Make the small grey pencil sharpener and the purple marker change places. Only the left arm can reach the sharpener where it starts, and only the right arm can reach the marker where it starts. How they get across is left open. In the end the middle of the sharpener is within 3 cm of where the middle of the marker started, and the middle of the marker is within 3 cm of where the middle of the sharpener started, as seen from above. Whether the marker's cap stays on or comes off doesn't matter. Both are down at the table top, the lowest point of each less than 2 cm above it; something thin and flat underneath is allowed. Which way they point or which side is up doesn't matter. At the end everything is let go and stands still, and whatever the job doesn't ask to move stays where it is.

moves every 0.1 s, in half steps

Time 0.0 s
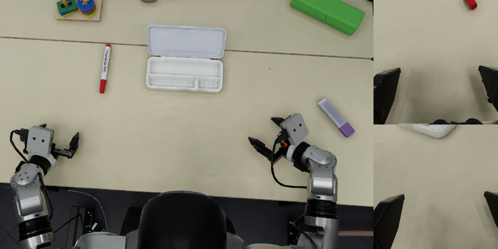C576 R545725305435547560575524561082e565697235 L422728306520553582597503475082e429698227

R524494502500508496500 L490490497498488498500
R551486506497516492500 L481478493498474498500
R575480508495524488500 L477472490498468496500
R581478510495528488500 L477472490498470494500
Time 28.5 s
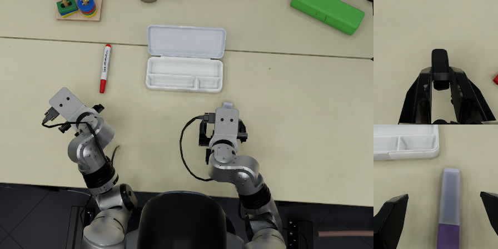C576 R521720310507562578600501491074e542708248 L428719318444565551568500574017e460707260

hold
hold
hold
hold
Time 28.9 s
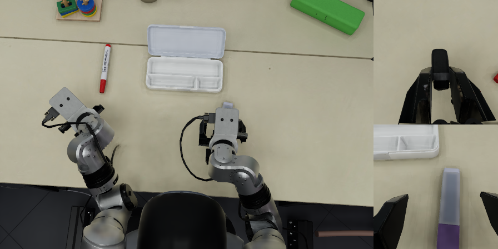C576 R521720310507562578600501491074e542708248 L428718317444565551568501573017e460708259

L528500502502516498490
L556502504502532498490
L579504504500544500490
L585504507500548500490
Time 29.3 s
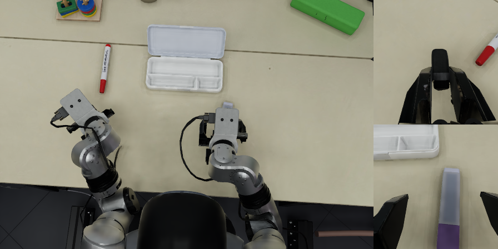C576 R521720310507562578600501491074e542708248 L437719318454565560579500561017e461709258

L587504507500550500490
L587506505500548500490
L589510503498548500490
L589510503498548500490e475506484
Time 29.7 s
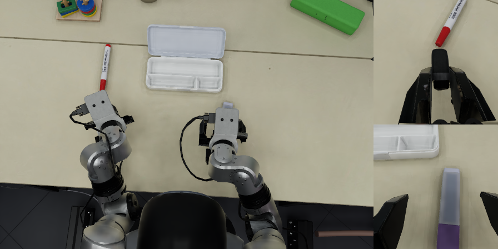C576 R521720310507562578600501491074e542708248 L451719319472565571593500536017e461710255

L588512501498550498490e467502487
L590514501498550496490
Re488504497 L594518501498548496490
Re488504497 L588518501498546498490
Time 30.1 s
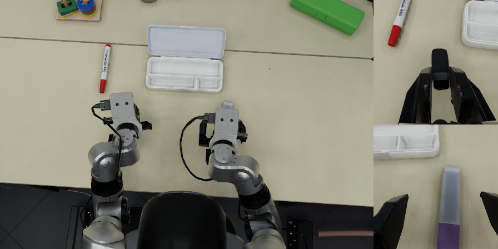C576 R520720309506563578600501491074e541708248 L467720320495565576600499507017e457710254

L582526500498530498490
R504498502 L578534500498514500490e502500498
L564532501e510502499
L550544500
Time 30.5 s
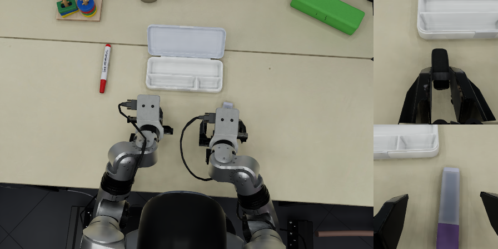C576 R521720309507563578600501491074e540708247 L480725320504565576600499495017e457710254

L538552501
L524552502
L512544501
L502526502
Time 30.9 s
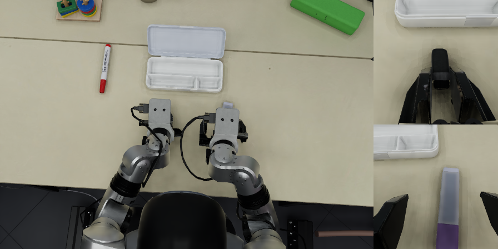C576 R521720310507563578600500491074e540708247 L485732320504565576600499496017e458710253

L496514500
L494506500500498500531
L494506500498498500531
Re488504497 L494506498498498500524
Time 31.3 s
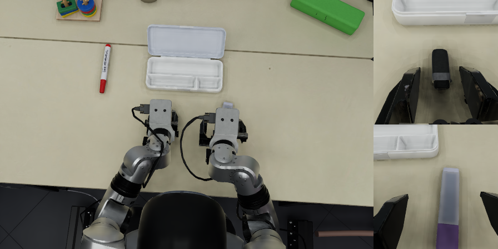C576 R521720310507563578600501491074e540708247 L485733320504565576600500495043e457710253

Re488504497 L494506498498496498506
L494476494500498500500
R504502500 L491446491
L491448493
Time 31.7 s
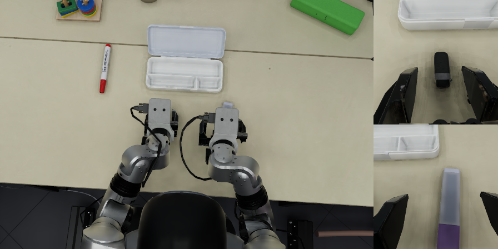C576 R521720310507562578600501491074e538708247 L485728319503565576600500495046e458710253

R480502502500494500491 L467456494502500498515
R460504505498488500491 L441464495502500498515
R448504506498486500494 L431460495502500498508
R436508507496484498500 L425476496
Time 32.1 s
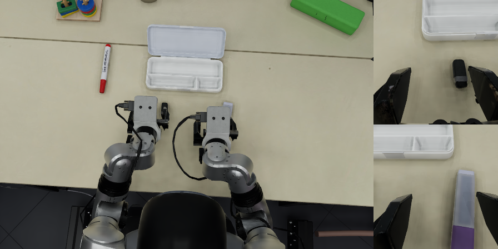C576 R514720311502562578600501497066e536708249 L477721319504564577600500494060e454709254

R426508508498482498500 L418492498
R418508508496478498500 L412498499502500496500e412478477
R446508504498484498500 L442500499e430480479
R446508504496484498500 L444496502504498494500
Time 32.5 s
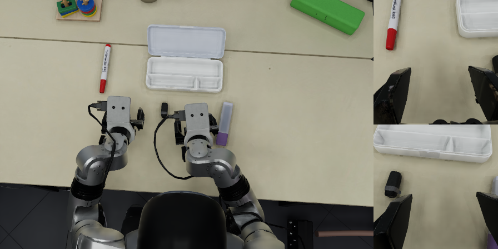C576 R503720312494563577600501508066e532706253 L463721318504564577600501493060e442706251

R466506503498490498500e487494509 L472498502501500492500e471488488
R454506506498488500500 L446498502
R454506506498488500500 L442498504
R462504505498492500500e491490515 L450500504502494498500e473486484
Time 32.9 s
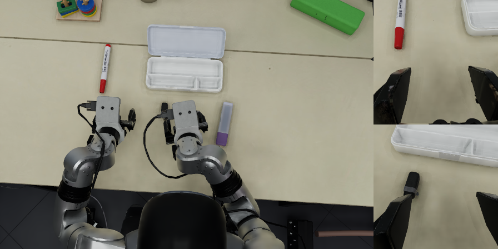C576 R496721313488564576599501515066e529705255 L458721318507564577600499491060e437703249

R468506502498492498500 L454498506504494498500
R478506500498494500500 L464498505502494498500
R472504500498492500500 L456496503502494502500
R470502500498492500500 L458496503502494500500
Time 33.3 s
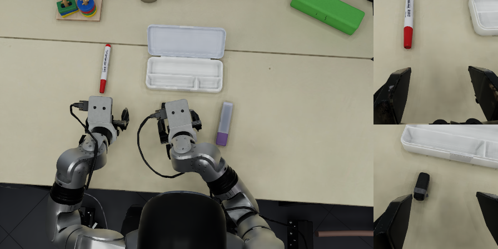C576 R492722314486564575598500518066e528704257 L454721318508564577600498490060e434702247

R470502502498492500500 L454496504502492500500
R478502502 L460496505502492500500
R482502501500496500500 L462496503502494500500
R480500502 L462496503504494500500
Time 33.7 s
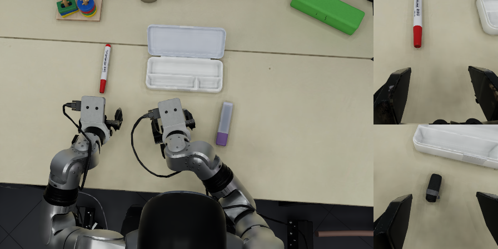C576 R488722314484565574598500521066e527703258 L450721318509564577600498490060e431700246

R480500504500494500500 L462496503504494500500
R480500504 L464494505504492500500
R488502503 L468494504502492502500
R494502500 L474496504502492502500
